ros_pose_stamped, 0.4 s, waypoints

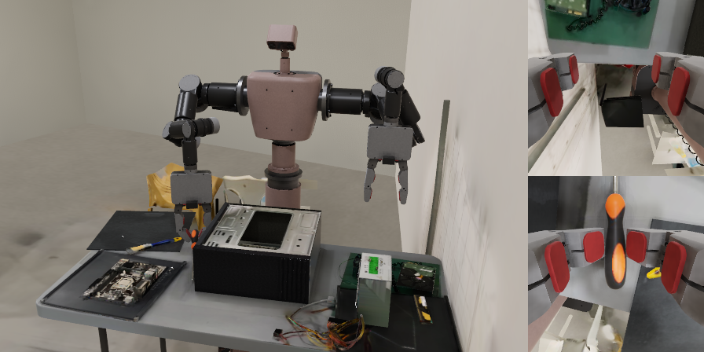R 466 -234 33, 5 2 -100, 30 -95 0, 17. L 346 434 215, 2 0 -100, 3 -100 0, 105. Camera 2072 432 912, -91 -23 -34, -24 97 0
right_pose: {position: {x: 0.4659, y: -0.2340, z: 0.0329}, orientation: {x: -0.988, y: -0.151, z: -0.026, w: 0.006}}
right_gripper: {position: 0.0175}
left_pose: {position: {x: 0.3461, y: 0.4339, z: 0.2154}, orientation: {x: -1.000, y: -0.015, z: -0.012, w: 0.002}}
left_gripper: {position: 0.1055}

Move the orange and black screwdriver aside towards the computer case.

right_pose: {position: {x: 0.4936, y: -0.2292, z: 0.0349}, orientation: {x: -0.989, y: -0.143, z: -0.030, w: 0.002}}
right_gripper: {position: 0.0170}
left_pose: {position: {x: 0.3460, y: 0.4344, z: 0.2154}, orientation: {x: -1.000, y: -0.015, z: -0.012, w: 0.002}}
left_gripper: {position: 0.1047}
